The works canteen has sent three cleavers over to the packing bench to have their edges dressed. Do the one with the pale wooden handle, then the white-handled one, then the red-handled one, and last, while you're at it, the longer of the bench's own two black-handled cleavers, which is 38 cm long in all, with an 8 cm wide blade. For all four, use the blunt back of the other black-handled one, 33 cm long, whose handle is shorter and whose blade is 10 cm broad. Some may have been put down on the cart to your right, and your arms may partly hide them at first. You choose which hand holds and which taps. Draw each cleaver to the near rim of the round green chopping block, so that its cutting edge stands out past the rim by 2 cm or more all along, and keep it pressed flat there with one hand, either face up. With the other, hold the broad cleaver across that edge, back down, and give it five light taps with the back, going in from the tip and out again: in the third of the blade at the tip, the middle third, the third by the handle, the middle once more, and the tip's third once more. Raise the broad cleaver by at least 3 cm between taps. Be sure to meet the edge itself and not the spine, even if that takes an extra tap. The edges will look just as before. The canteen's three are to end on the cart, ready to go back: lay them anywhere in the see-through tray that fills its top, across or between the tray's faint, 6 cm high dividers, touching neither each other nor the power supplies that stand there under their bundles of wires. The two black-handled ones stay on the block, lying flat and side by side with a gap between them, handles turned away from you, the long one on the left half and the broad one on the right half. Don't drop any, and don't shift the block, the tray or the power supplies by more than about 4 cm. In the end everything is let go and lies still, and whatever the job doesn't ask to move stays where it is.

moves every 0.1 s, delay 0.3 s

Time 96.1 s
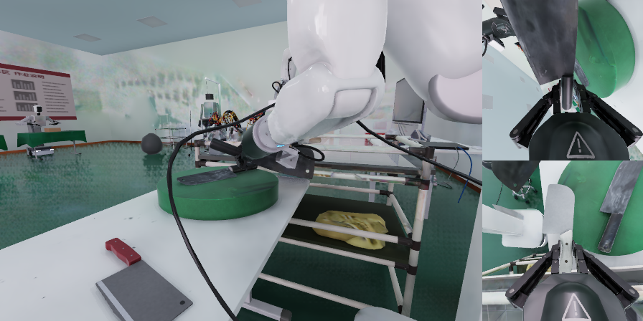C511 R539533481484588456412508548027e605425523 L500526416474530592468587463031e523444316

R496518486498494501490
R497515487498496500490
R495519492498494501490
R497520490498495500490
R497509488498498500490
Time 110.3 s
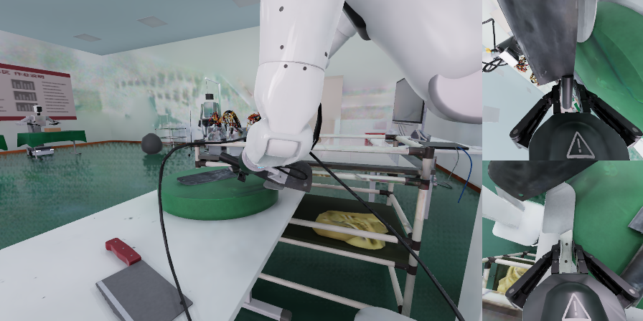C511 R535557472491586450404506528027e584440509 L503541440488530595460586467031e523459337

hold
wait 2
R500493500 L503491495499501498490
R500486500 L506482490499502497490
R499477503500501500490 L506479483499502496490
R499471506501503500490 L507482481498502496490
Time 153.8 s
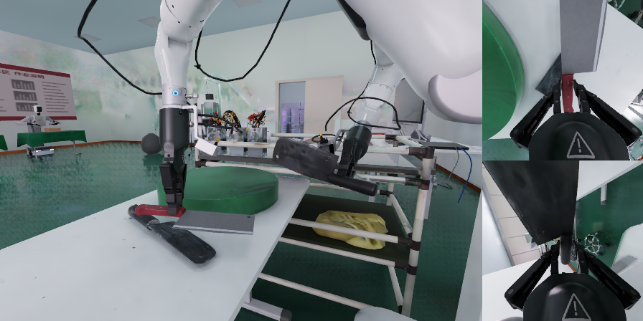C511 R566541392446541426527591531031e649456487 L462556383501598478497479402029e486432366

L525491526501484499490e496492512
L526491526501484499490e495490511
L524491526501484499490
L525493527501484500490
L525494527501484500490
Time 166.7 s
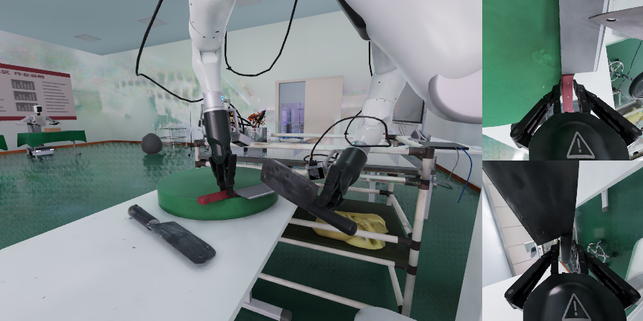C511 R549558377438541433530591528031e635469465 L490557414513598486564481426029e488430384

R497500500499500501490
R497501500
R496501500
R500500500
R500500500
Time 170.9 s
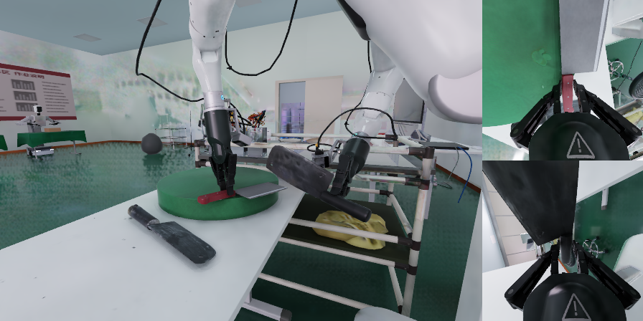C511 R558551381447543427519590539031e638464479 L490555413513598486564481426029e487429383

R499498488510486506490 L499488511501484500490
R499498493505492504490 L499491513501483500490e496489503
R497499499502498503490 L498492513500483499490e496488505
L498493515501483499490
L500494516501482500490
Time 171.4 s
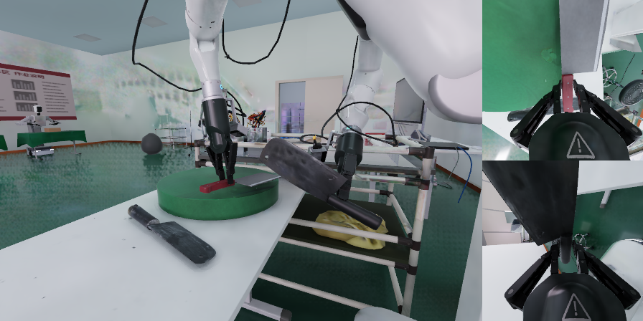C511 R558549374459549423501585553030e628464487 L490548417515598488578481440029e485426383

L500495515501482500490
L498495515500483500490
L499497516500482499490
L500497517501482500490
L500499516501482500490
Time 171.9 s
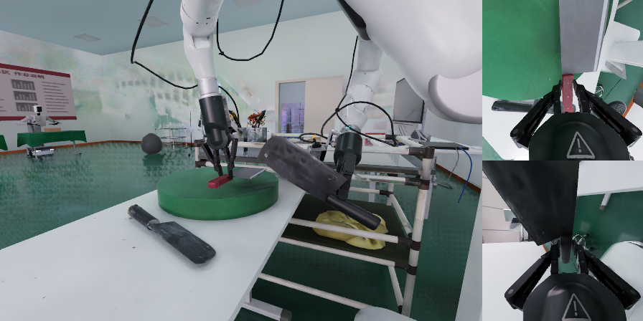C511 R558550375459549423501584554030e627464488 L488547423518598494593481469029e484423384

L500500515501483500490
L500501514501483500490
L501501516501483499490
L499501514500482500490
L500500515501482500490
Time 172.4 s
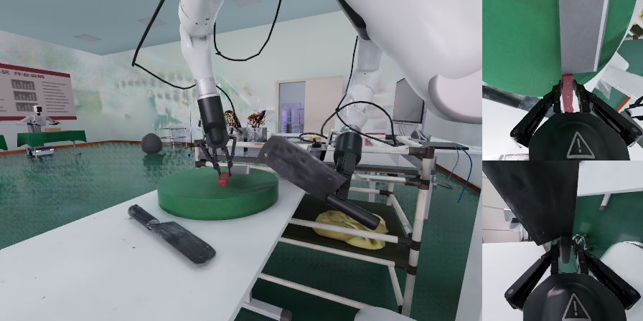C511 R558550375459549424501584554031e627464488 L488547431519598501598481502029e485424385

L501500517502483500490
L499500515501483500490
L498499514500483500490e499498501
L499498515501483499490
L500497517501483500490
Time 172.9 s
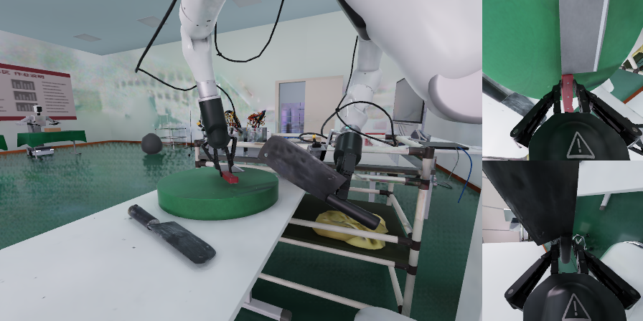C511 R558550375459549424500584554031e627464488 L487548437518598507592481535029e485425384

L499497517501482500490
L499498515501483500490
L499498515501483500490
L499498515501483500490
L499498515501483500490
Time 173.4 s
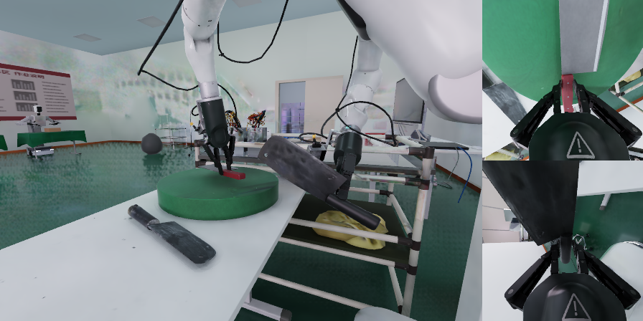C511 R558550375459549424500584554031e627464488 L486547443515598513574481564029e485425384

L499498516501483500490
L500498517501483500490
L500499517501483500490
L500499516501483500490
L500502515501485500490
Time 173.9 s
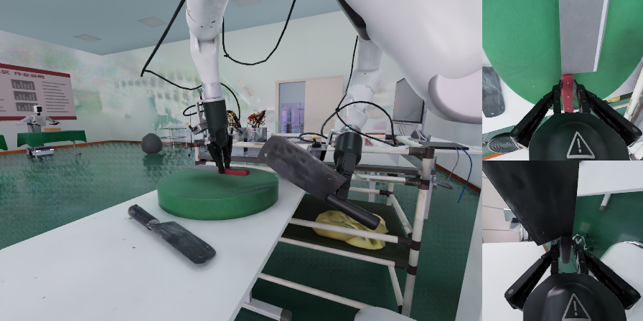C511 R558550375459549424500584554031e627464488 L485547449509598517548481585029e486426385

L500505514501486500490
L501509510501492500490
L501511505
L500510503
L500507503
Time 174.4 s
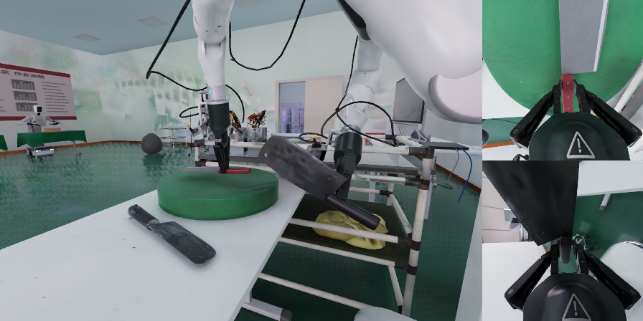C511 R558550375459549424500584554031e627464488 L484550455505598519524480595029e487428387

L500506504
L501503504
L501503503
L500504503
L501506502
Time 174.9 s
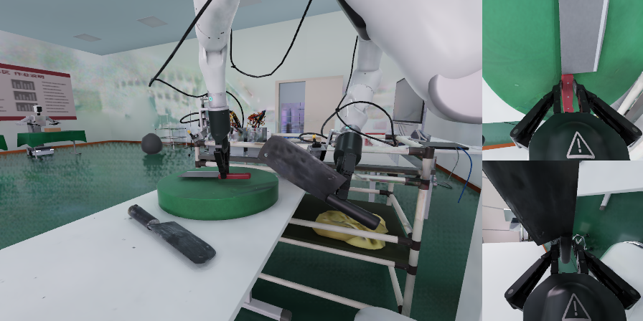C511 R558550375459549424500584554031e627464488 L484554455505598519524480595029e489431388

L501503502500500500514
L500500503500500500507
L500499503501500500505
L500498502
hold
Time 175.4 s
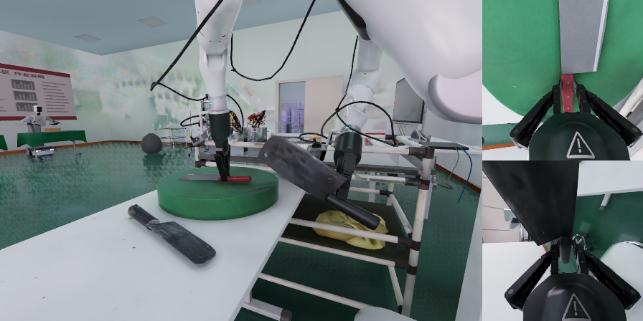C511 R558550375459549424500584554031e627464488 L484556455505598519524480595036e490432388

hold
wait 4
L499488498
L498475495
L492478493500508502530
L491487491500516503530
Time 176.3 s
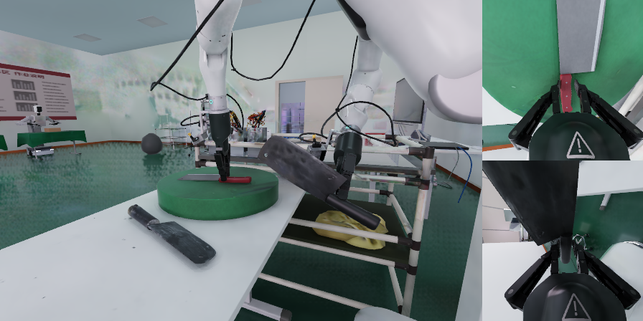C511 R558550375459549424500584554031e627464488 L485555455505598520524480595036e489431387

L491494489499518503520
L490496489499518503505
L490497489499517503500
L490498489499517503500
L490498489499517503500
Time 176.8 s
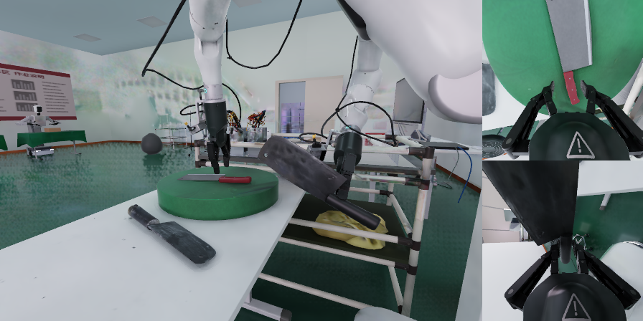C511 R558550375459549424500584554031e627464488 L481547451505598518549481585065e486426384

L489498489499517503500
L489499489499518503500
L490499489499518502500
L490500488499517502500
L490500489499517503500
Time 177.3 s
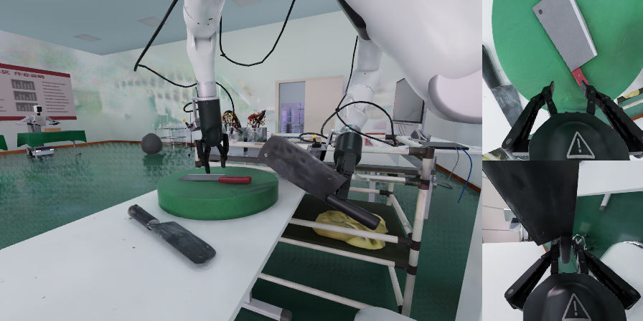C511 R558550375459549424500584554031e627464488 L476547446505599515576486563065e484424383

L490501489499517503500
L490501489499517503500
L489502488498517503500
L490502489498518503500
L491502490498518503500
